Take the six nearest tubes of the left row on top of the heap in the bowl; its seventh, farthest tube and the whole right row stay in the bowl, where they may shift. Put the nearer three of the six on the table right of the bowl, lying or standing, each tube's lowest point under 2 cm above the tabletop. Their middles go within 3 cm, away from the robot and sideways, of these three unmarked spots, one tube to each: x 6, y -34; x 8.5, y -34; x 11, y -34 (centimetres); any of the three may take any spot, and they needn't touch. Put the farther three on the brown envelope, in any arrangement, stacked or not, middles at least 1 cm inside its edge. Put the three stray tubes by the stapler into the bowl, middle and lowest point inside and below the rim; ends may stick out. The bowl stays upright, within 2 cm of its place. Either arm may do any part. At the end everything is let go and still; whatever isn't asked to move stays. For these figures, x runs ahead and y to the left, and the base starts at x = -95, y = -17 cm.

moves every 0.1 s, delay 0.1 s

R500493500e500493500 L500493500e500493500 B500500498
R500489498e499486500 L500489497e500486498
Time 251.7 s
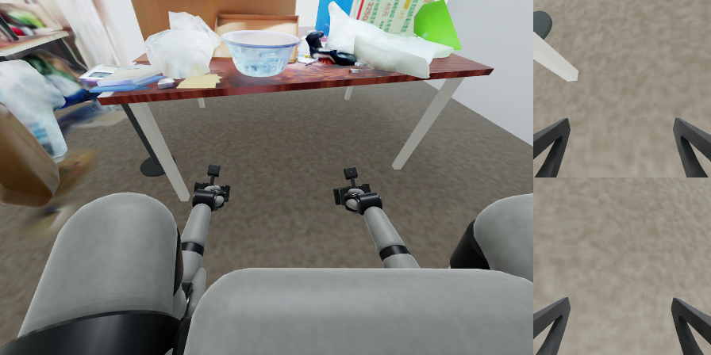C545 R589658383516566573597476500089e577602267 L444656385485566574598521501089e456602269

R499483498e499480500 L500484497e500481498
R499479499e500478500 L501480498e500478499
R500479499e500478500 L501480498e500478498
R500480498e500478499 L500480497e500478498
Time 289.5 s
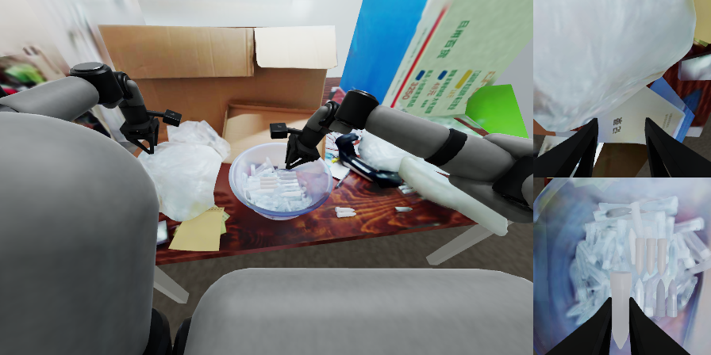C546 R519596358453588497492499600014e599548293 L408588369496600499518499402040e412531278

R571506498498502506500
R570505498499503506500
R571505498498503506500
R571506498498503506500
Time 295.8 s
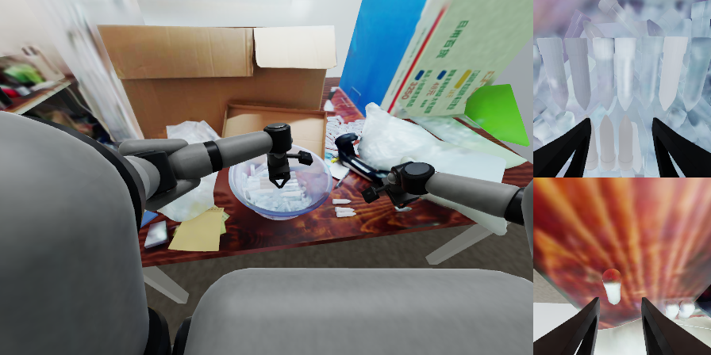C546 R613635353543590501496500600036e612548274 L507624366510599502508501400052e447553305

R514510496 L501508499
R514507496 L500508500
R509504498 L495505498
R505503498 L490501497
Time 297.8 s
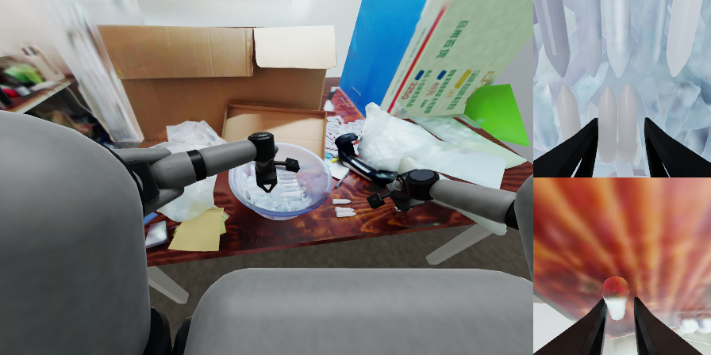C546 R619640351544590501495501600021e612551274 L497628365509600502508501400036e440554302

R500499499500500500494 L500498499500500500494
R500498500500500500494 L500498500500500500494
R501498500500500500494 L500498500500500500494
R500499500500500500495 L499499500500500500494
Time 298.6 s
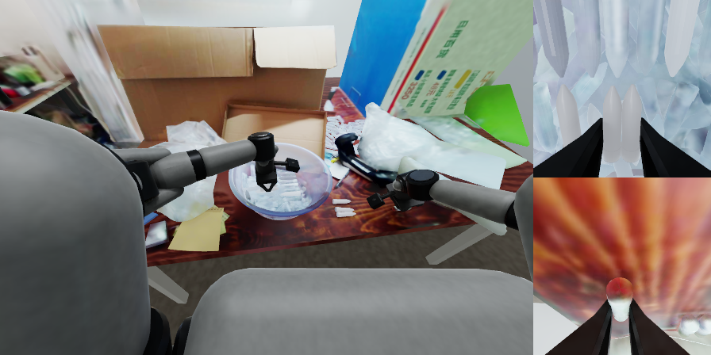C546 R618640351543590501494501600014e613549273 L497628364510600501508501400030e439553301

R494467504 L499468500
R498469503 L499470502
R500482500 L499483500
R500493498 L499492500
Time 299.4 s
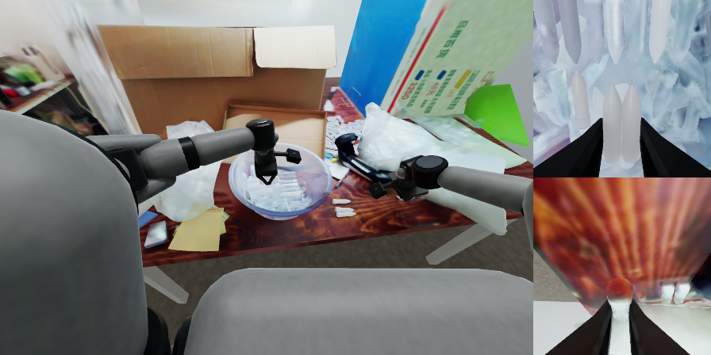C546 R617629354544590503494500600014e614544273 L497618364509600502508501400030e437548302

R500499498 L501497500
L500497500
L501498500
R500498500 L501498500
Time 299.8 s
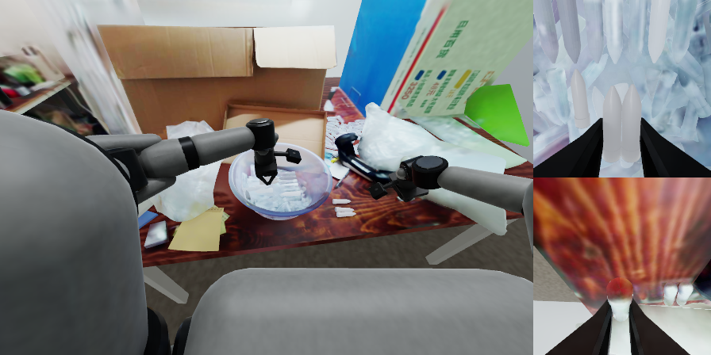C546 R617629353544590502495500600014e614544273 L497618364509600502508501400030e437547301

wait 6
R496490502 L498486500
R493480505 L497473500
R488464511 L484455502
R486453514 L472446500
R480446516 L449459497
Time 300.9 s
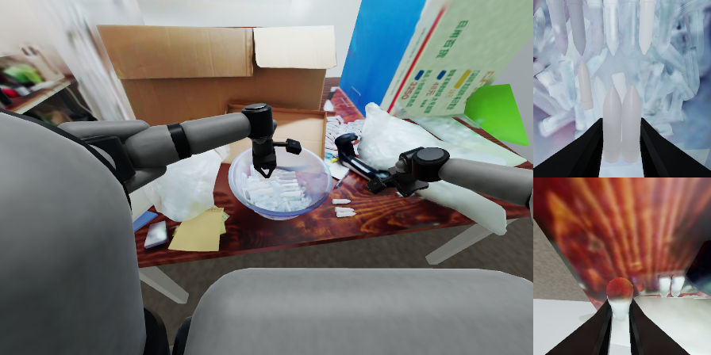C546 R612618355543590500495502600014e614540274 L493603363510599501508500400030e432540298

R476445516 L435477494
R464452515501497500500 L424494490
R453460515502495500500e488481517 L423503487498498501500
R442475512502492500500e485485520 L425506486
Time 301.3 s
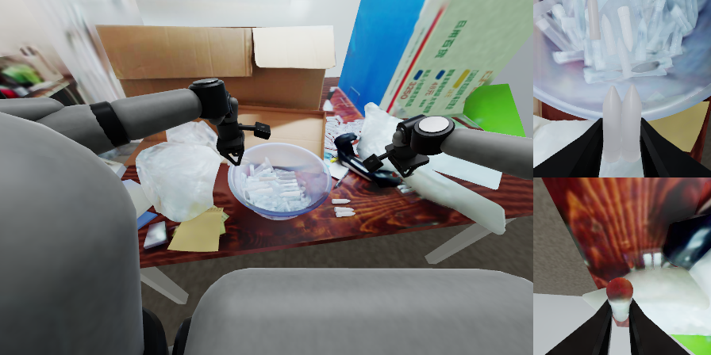C546 R599601359544590501493502600014e611535277 L466595360509600502507501400030e419529285

R439483509502491500500 L425504487
R439490508502491500500 L425504488
R436495504501490500500 L425505489
R436495505501490500500 L422507489500496501500
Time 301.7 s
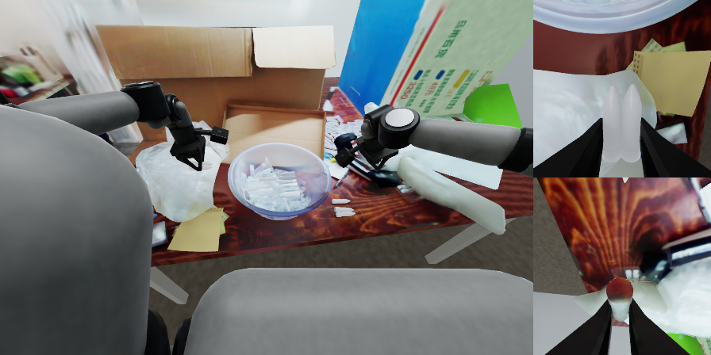C546 R574598359543590506481503598014e604532286 L439595356510600501506501400030e411523271

R438491508502491500500 L423507489500495501500
R439492508502492500500 L425508489499496500500
R436494505501491500500 L426508489500496500500
R436495504501491500500 L426509488500496500500
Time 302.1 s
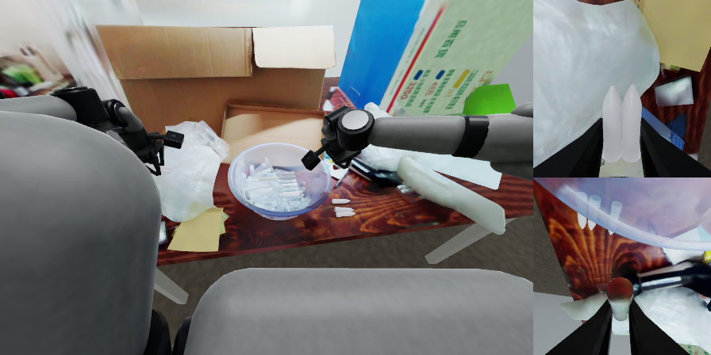C546 R550597361542590512469502595014e592529297 L409596352509600502510501401030e408520265

R436494505501491500500 L427510488500496500500
R438502504501491500500 L429516488499496500500
R439510503501490501500 L432523487499496500500
R456529502500493500500e461508516 L450545488498498499500
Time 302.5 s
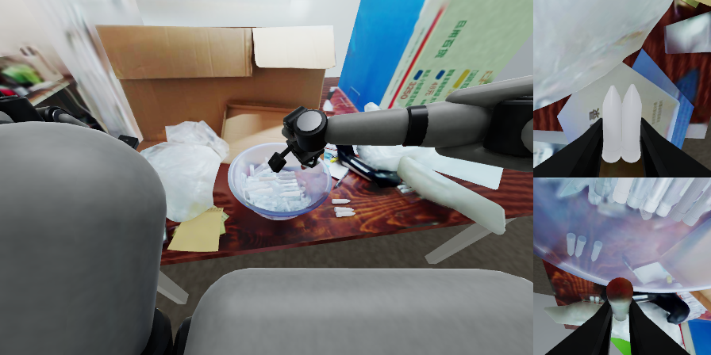C546 R525598362540590518458501591014e577530305 L379599349509599505516503401030e408525266

R472545501e465512512 L465563490497499499500
R486544502 L486571493497500499500
R492537503 L500570494e506547515
R497529503 L505552499e506537510
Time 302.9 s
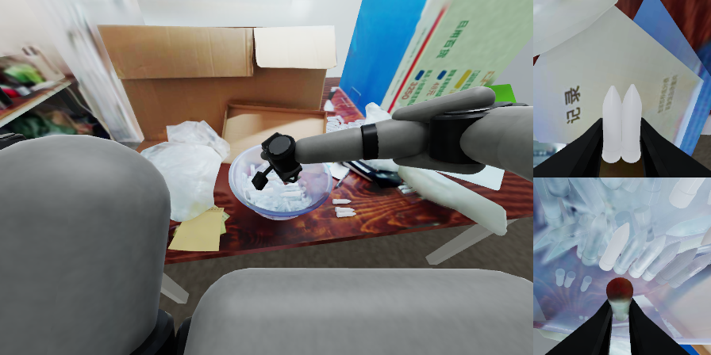C546 R518616361540590517455503590014e566535309 L369622347509600502518500402030e409540273

R500523503e489504502 L504541497
R498513503e489496502 L500527495
R496503505 L500514498
R497498506503500501514 L499507498500501500514
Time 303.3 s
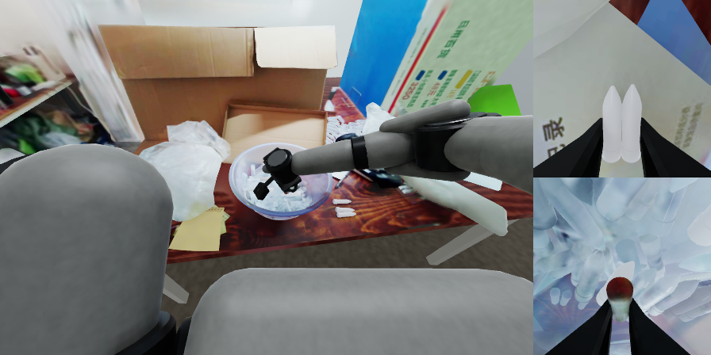C546 R519624360541590517456504589014e564539310 L371632348510599502517500402030e411549277

R499498505502500501513 L498505497500500500514
R499498504502499501509 L499505495500500500508
R498498504 L500505495
R498498504 L499504495
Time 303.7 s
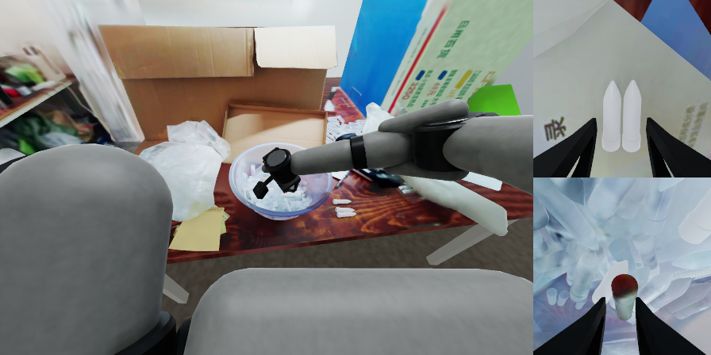C546 R519624361540590517456502590026e564539310 L370633348510600502517501401042e411550277

R498498504 L500504497
R499498503 L500502498
R500498502
R500498501
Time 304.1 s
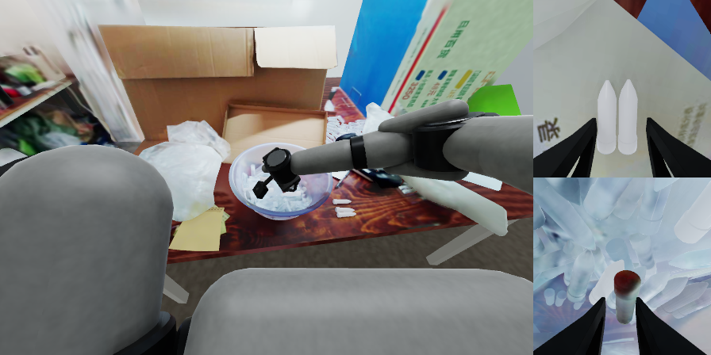C546 R519624361540590519455501590026e564539310 L370633347510600503517501402042e411550277

R499498501
hold
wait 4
R501489500 L500487500
R500480500 L500475500
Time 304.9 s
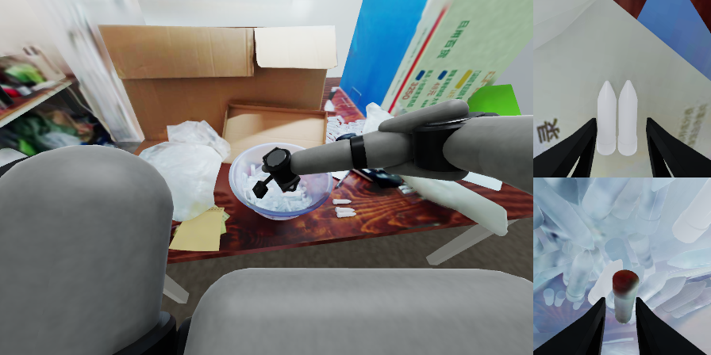C546 R519623362540590519455501589026e564536310 L371634346510599502517500401042e410548275

R501464500 L497452502
R502455498e502460496 L496437502
R516450499499501499500e510453491 L506427505
R527448502 L518428506
